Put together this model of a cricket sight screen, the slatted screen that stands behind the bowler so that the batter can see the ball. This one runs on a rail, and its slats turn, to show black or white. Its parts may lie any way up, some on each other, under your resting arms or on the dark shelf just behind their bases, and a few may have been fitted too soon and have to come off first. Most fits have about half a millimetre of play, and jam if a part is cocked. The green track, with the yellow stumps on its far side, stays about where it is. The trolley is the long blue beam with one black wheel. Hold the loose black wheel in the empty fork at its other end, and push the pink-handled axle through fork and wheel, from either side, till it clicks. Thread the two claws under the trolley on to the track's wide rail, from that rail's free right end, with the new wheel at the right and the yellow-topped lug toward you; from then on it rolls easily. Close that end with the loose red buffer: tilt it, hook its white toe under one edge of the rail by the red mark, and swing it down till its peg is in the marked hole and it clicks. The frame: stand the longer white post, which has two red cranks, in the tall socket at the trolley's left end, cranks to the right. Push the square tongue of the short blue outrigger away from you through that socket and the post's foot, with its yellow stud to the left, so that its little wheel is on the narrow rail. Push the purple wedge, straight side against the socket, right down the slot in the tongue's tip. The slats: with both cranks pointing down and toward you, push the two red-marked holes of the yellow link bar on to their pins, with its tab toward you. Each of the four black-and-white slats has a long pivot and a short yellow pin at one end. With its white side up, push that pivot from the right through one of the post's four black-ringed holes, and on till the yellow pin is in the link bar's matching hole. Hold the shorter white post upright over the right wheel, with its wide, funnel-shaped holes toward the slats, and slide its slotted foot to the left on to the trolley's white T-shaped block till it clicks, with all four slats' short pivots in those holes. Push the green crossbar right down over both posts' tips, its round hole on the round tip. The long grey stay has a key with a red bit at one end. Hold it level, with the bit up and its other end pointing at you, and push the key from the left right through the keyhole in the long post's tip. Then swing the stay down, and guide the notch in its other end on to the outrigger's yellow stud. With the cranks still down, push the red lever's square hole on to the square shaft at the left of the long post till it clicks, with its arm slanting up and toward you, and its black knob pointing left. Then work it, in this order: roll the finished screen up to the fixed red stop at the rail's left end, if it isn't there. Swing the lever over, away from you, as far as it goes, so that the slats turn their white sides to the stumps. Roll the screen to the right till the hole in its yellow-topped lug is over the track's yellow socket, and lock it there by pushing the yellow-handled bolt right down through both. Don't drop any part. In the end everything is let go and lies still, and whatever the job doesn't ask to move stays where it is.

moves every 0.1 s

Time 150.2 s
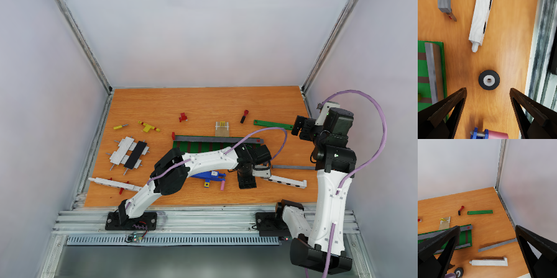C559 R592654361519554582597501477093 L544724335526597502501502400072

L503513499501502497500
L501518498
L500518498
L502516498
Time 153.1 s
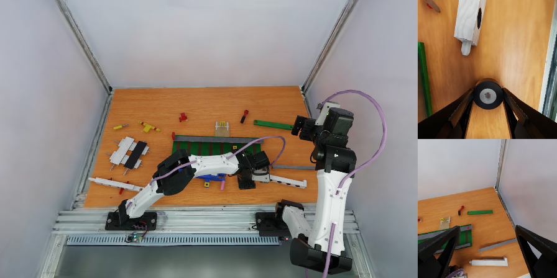C559 R592654361519554582597501477093 L546734334528596503500503400046

R494502492497495497460 L498491497498500501490
R489504484493491495460 L497482494496501501490
R484509479490485492463 L494475493492500500490
R480512475489481490488 L493470493487499497490
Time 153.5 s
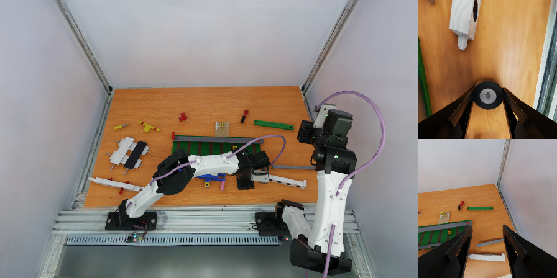C559 R590656358516558580598497483047 L544733333524597500499500400046

R478513475490477489493 L489465494481498494490
R477515476490475488500 L485459493476497492490
R476520478489473488500 L481450496473495490490
R474525480489471489500 L478447494472494489490
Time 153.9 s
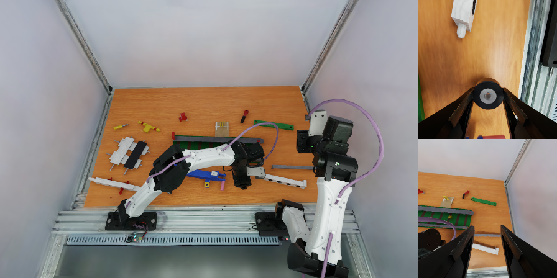C559 R585659352506563578599485504043 L539727332527595482503481402046

R473528480489471490500 L476448489470494489490
R473527479490470490500 L476450484469495489490
R471525480492469491500 L477450484469495488490
R470524480493468491500 L478449485470494488490
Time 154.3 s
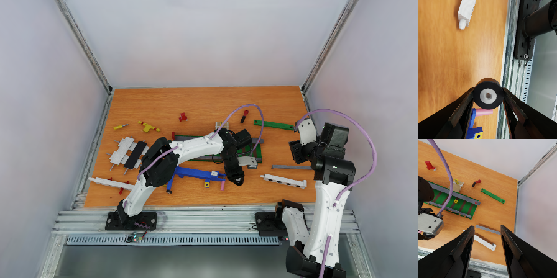C559 R579666348494569572593478530043 L532717331535585462507456410046

R470523480495468492500 L480449488473494487490
R470523480496468493500 L482450490476494487490
R470522480497468494500 L486456491480495488490
R469521480498467494500 L489462492484496490490
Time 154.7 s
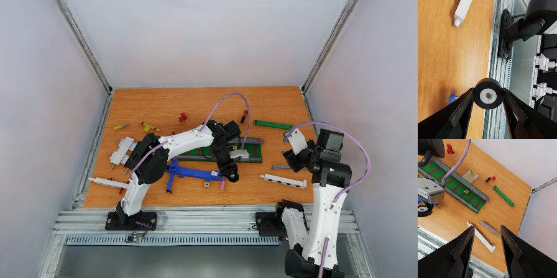C559 R574672344483572567582473550043 L527709331543575450509441420046

R469520480500467495500 L494471493489498492490
R468519479501467495500 L497477493492499493490
R468518479502467496500 L498481494494499494490
R468517479503466497500 L498482495495499495490
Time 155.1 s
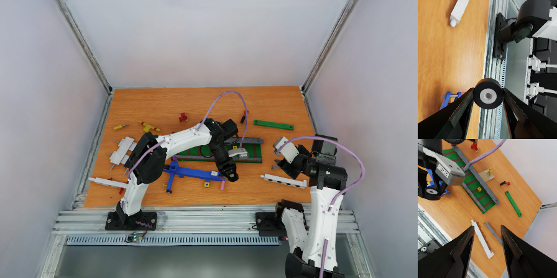C559 R567679340469573561561467572043 L526706330546571446509436424046

R468516480504467497500 L498483496496499495490
R468516479505467498500 L498482496496499495490
R468514479507468498500 L499484497497499495490
R470513480508468499500 L499488498497499496490
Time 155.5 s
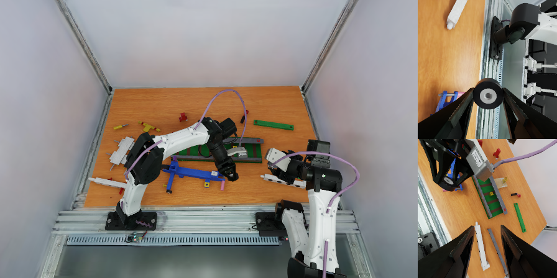C559 R561684337458573554541461583043 L526703329548568445507434425046

R471513481509469499500 L500495499
R472512483510469499500
R471511484511470499500 L501504500
R472510485513470499500 L501504501
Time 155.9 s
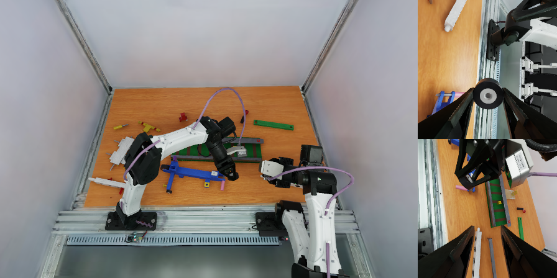C559 R554689332446570546513453587043 L526700329550566444506433426046

R473509487514472499500 L501505501
R474509489515473499500 L500505501
R473507491516475500500 L500505501
R474505492515477500500 L500504501
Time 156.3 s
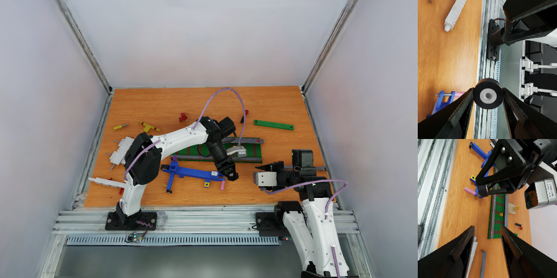C559 R548693330438567541493443582043 L525700329550566444506433426046

R480502494512483501500 L501504501
R483499496510487502500 L501504501
R486499497508490502500 L501504501
R486500495507490502500 L501503501
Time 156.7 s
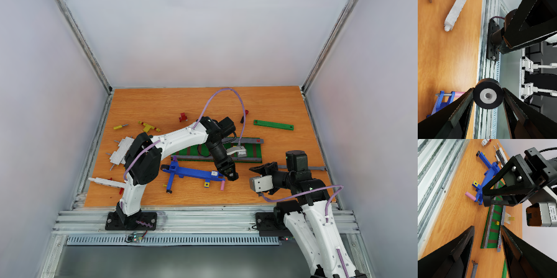C559 R542694329431562539481433572043 L525700329550566444506432426046

R487500495506491501500 L500504501
R489500495505493501500 L500503501
R490501494504494501500
R491501494503495501500
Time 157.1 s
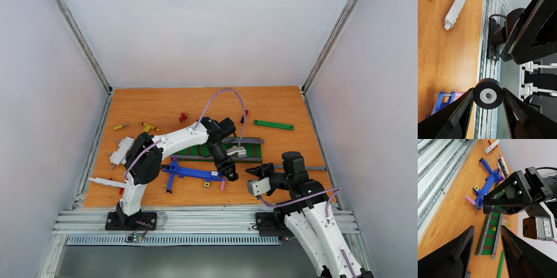C559 R539694328428559537476429566043 L525701329550566443507432427046

R493501495501496501500
R496501497
R498501498
R499502497
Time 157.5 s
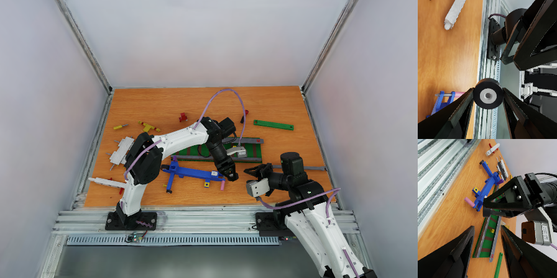C559 R538694328427557537474427563043 L525701329550566443507432427046

R499502497
R499502497
R499502496
R499502497
R499502497
R499502497
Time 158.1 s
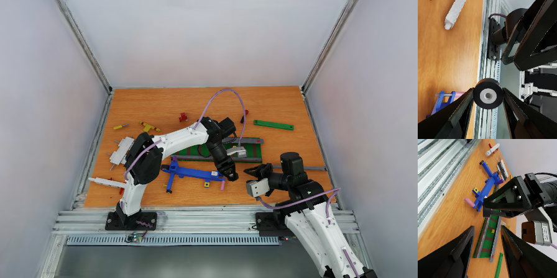C559 R538694328427557536475427564043 L525702329550566444507432427046

R500502497
R500501498
hold
hold
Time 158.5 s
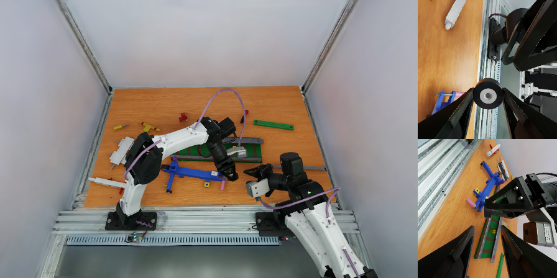C559 R538695327427558535474428565043 L525702329550566444507432427046

hold
hold
hold
R496500504499502501500
R493502507499503502500
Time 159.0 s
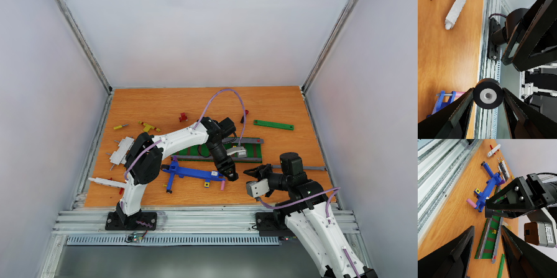C559 R538695327427558535474429565043 L525702329550566444507432427046

R491504509498504502500
R491506512499504501500
R492504513501505501500
R492503514502504501500
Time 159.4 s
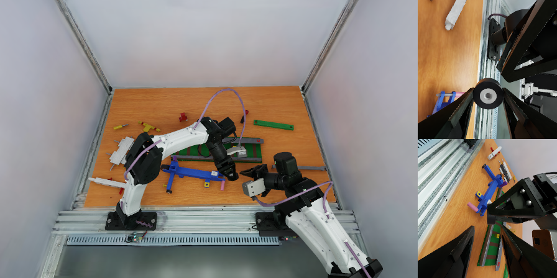C559 R534698327425559531475432569043 L525701329550566444507433426046

R492503513503504501500
R492502514504504501500
R492502513504504500500
R492501513505504500500
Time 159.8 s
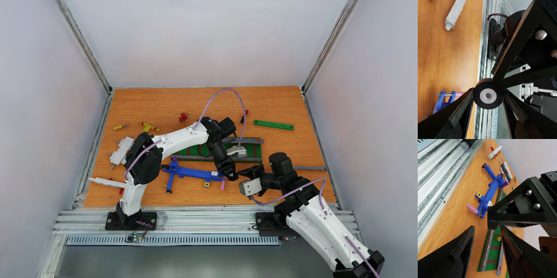C559 R531700328425559531475432569043 L525701329550566444507433426046

R494499513505504501500
R495500512504504501500
R496501510503503500500
R495502508503502500500
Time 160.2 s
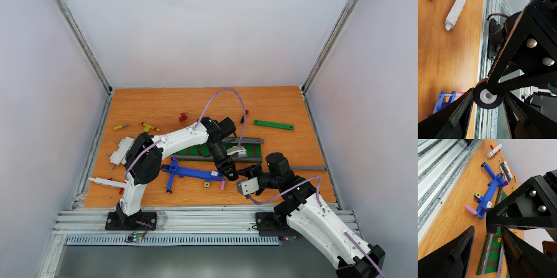C559 R530701329426559531475432569043 L525701329550566444507433426046

R496501507503502500500
R498499507503503500500
R499496508504503501500
R499496508504503501500
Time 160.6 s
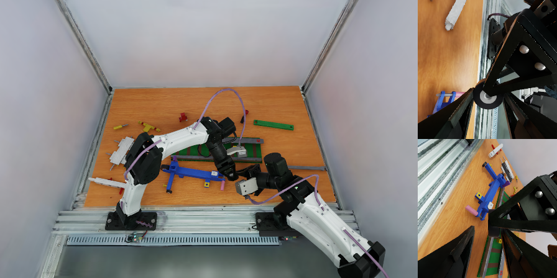C559 R529702329426560530475433570043 L525701329550566444507433426046

R499496508504503501500
R500496507504503500500
R500497506503502500500
R500498504
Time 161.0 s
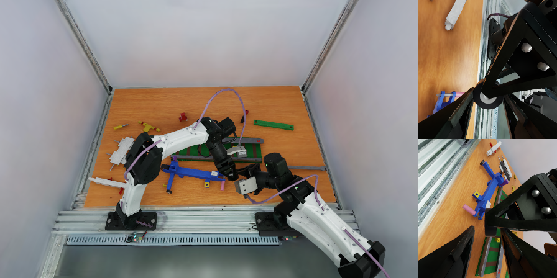C559 R529702330426559533476432569043 L525701329550566444507433426046

R500498503
hold
hold
hold
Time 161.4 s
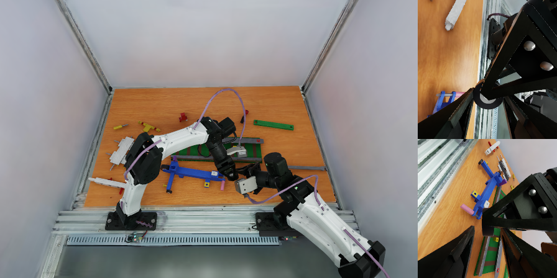C559 R529701331426558534477430568043 L525701329550566444507433426046

R500500499500500500465
R500500499500500500465
R501500499500500500478
R500500499500500500493
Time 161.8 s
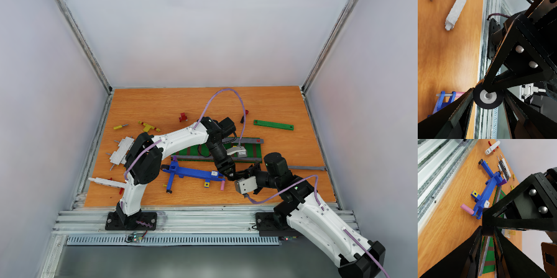C559 R529701331426558534477431568016 L525701329550566444507433426046

R500500499500500500493
R500500499500500500493
hold
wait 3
R502504500496501501490 L500500500500500501516
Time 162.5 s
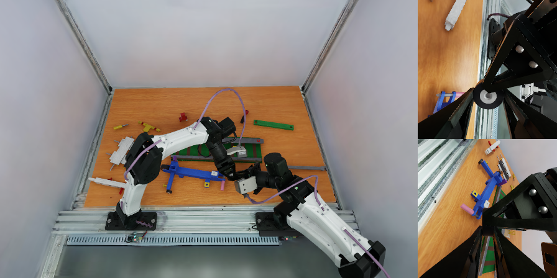C559 R529701331426558534477430568016 L525701329550566444506433426046

R503508501492503501490 L500500499500500501516
R505515503486506501490 L500500500500500501514
R506519504481507501490 L499502499
R507524504477508501490 L492496502499501502500
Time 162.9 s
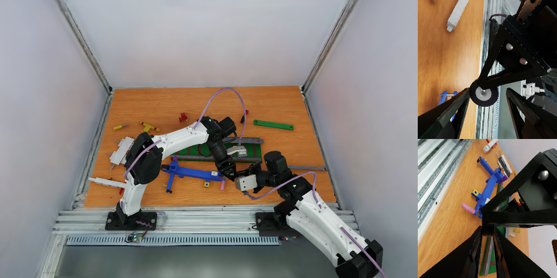C559 R530703332427560533481435574016 L526701329550567445506434425060

R511528504475510500490 L485488504498502502500
R513531503473513500490 L481479508497502501500
R515531502473514500490 L479472510497502500500
R510524500475512503490 L481472516501499501500
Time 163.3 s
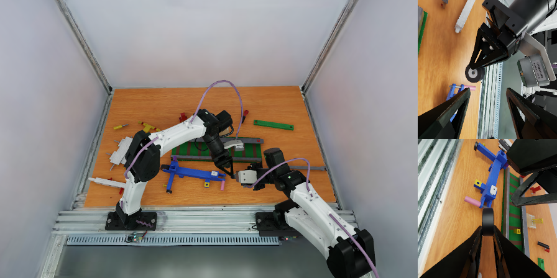C559 R534712335432568528491455589016 L522698334549568446507435424061

R506518499477510506490 L482473522504496502500
R503512498482507506490 L486480518504496502500
R502512497483508507490 L482481506508492506500
R501511499483509508490 L478479493511488510500
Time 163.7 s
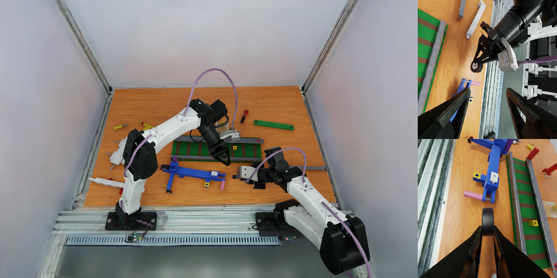C559 R537719335434572521504475597016 L518691341551572453513439422061

R501513502482511508490 L476482478512483514500
R500513504482511508490 L478483471514480514500
R495513503485509508490 L484496467513477513500
R491511501489507508490 L488511471511474513500
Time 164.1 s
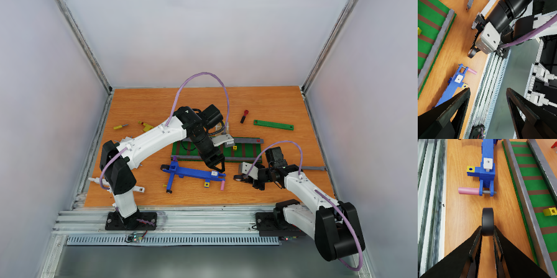C559 R538725336434573516516492598016 L511685331548582469532451419061

R487507502494504507490 L490522478510471511500
R484504503497501506490 L492524484511468507500
R483504500498499505490 L496522488511467502500
R484505498498498504490 L498519491512467498500
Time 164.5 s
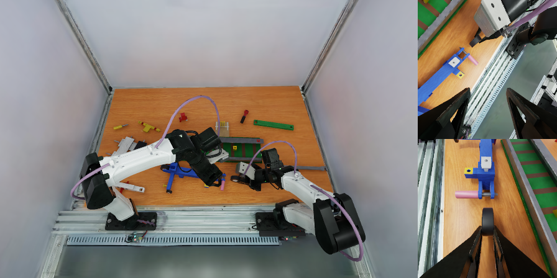C559 R534727336432572515518497598016 L507692321544589487555462426061

R489503498498499503490 L502517495511466493500
R494501500 L504517497510466491500
R497499502 L506517499508466488500
R498499501 L508515500507467485500
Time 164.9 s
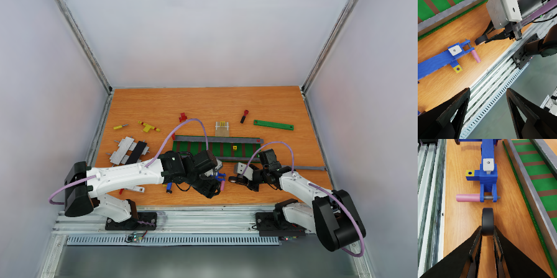C559 R533728335431571514518499598016 L505699316548588505571464440061

L510513502505468481500
L511512503504468479500
L513509506503469476500
L515506507502470475500
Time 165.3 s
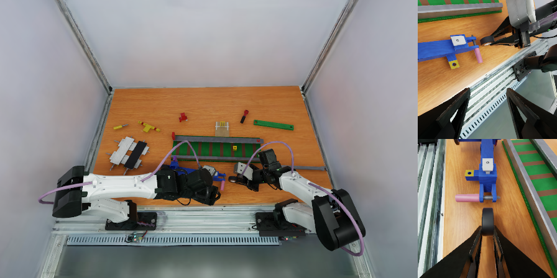C559 R533728335431571514519499598016 L506706313556581519579456457061

L517505508501473473500
L518504509500474472500
L517507513499477473500
L516509516499479474500
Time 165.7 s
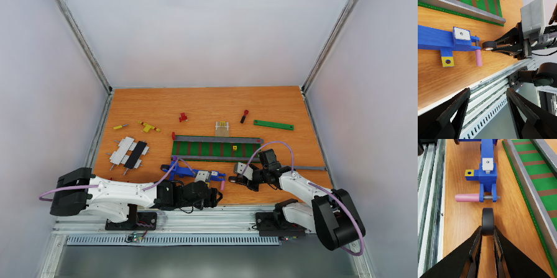C559 R533728335431571514519499598016 L508712314565570530576441474061

L515513521499483479500
L513515522500486483500
L510509520501489487500
L508504521502491489500
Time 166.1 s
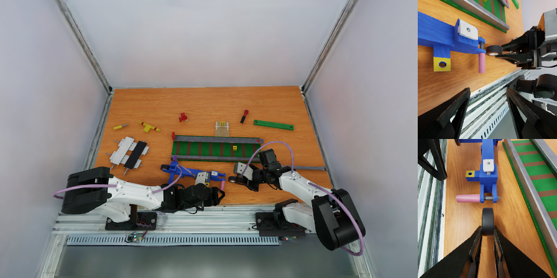C559 R532728335430571513518499598016 L511718317568564535572433483061

L506502519503493491500
L504503518503494493500
L500505513503496495500
L498505510502497496500
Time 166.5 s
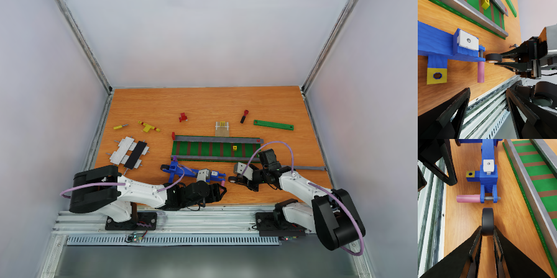C559 R532728335430570513518500598016 L513719321570561538570430485061

L497505509502497497500
L497507509502498498500
L496509509502498499500
L495509509502498500500
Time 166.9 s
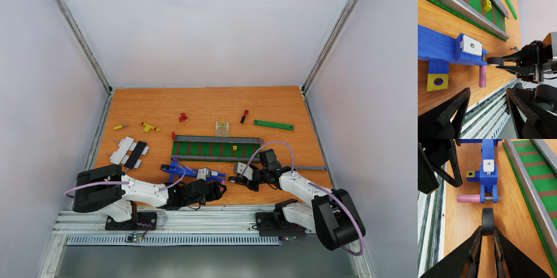C559 R532728335430570513518500598016 L513721323569561539569429487061

L495507507502498500500
L496504505
L497503503503499499500
L497502503503499498500
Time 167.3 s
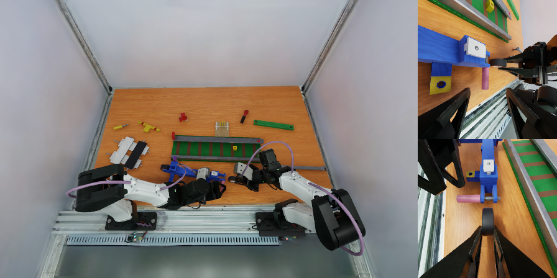C559 R532728335430570513518500598016 L513722324569561539570430487061

L497502503503499498500
L496502503
L496502503
L498500503
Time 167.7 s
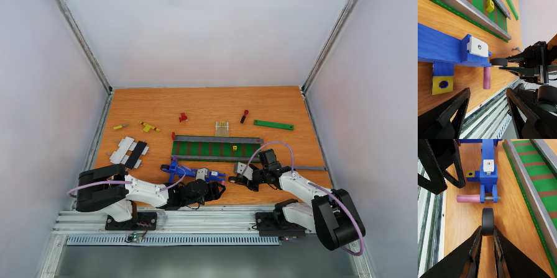C559 R532728335430570513518500598016 L513723324570560539569429486061

L499499504
L499499503
L498501502
L498501501
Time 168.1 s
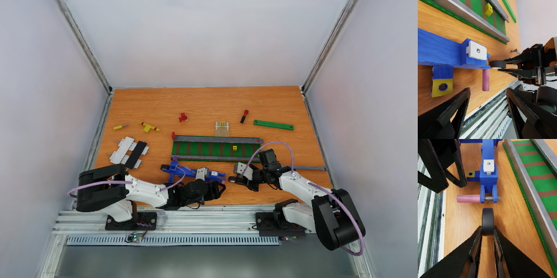C559 R532728335430570513518499598016 L513722325570559541568428486061

L499502500
hold
hold
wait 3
R498499502 L503503502500501502479
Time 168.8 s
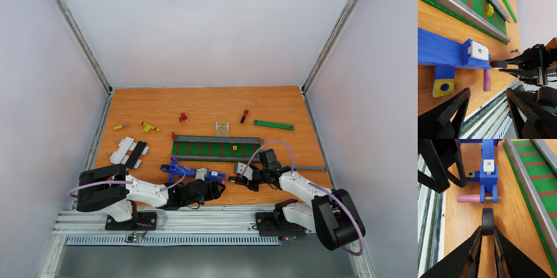C559 R532728335430570513518499598016 L512722325569559541569429486058

R495498503499501500490 L506506505501501504479
R492497505 L508507507501501504486
R491495507 L513504507
R493494509 L514497505
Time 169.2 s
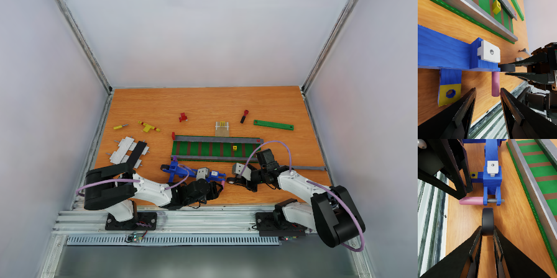C559 R530728334430570510516501599016 L512727327566563542573433486041

R494495509500503500490 L515495504
R494497507 L515494504501501497500
R495498506500502499490 L516493504501501497500
R496498506 L515496504
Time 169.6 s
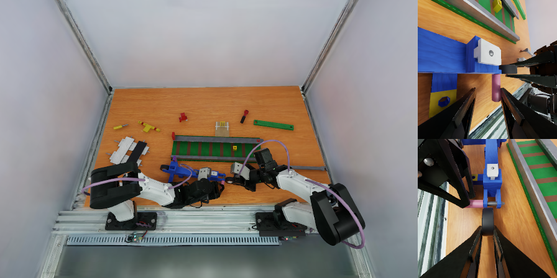C559 R529728334430571509516502599016 L513729327565563542574434486041

R497497507 L514497505
R498496507 L514496505500501497500
R498496507 L513494504500501497500
R498496507 L511493502
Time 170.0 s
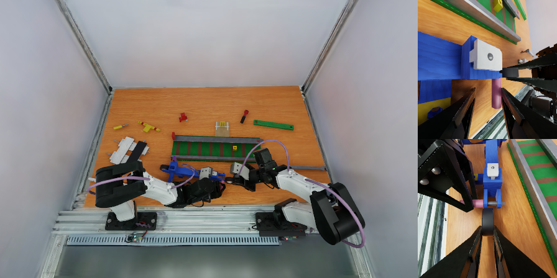C559 R529728335430571510516502599016 L515730329565563543574434486041

R499496507 L510493500
R499497506 L509493500500502497500
R499497504 L510493500500502497500
R499498503 L510493500500502497500
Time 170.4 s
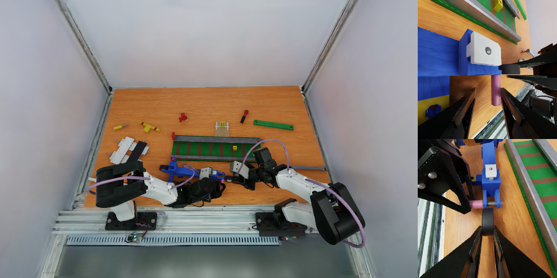C559 R529728336431571511518501598016 L515730329565563542574434485041

L509492500500501497500
L508493500
L504496500
L502498499
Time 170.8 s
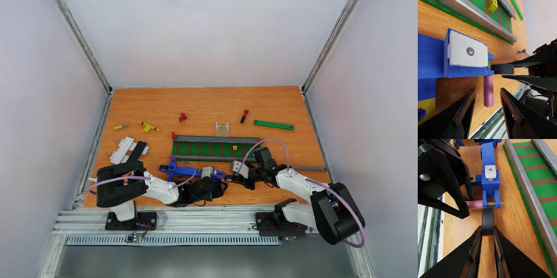C559 R528727336431571512518501598016 L517728329566562542572433485041

hold
L500500499499500500466
L500499499499500500466
L500500499500500500479
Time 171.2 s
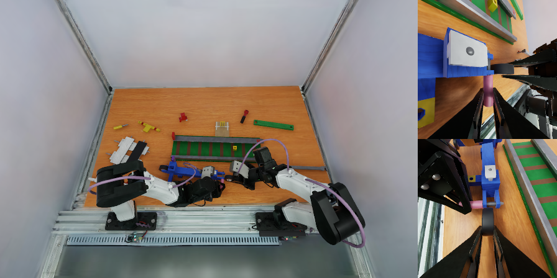C559 R528727336431571512518501598016 L517728329567562542572433485014

L500499500500500500494
L500499500500500500494
L500499500500500500494
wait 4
L500499497
L500499494
L499499494
L498500494
L498500491
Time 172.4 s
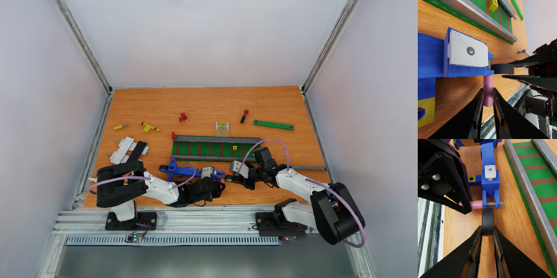C559 R528727336430571512518501598016 L517728329566562542572433485014

L497499489
L497500487
L497499488
L498500490
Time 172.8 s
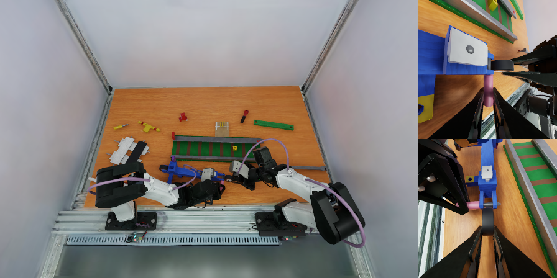C559 R528727336430571511517501598016 L517728327565562543573433485014

L498499492
L497500494
L497500494
L497500494
L497500494
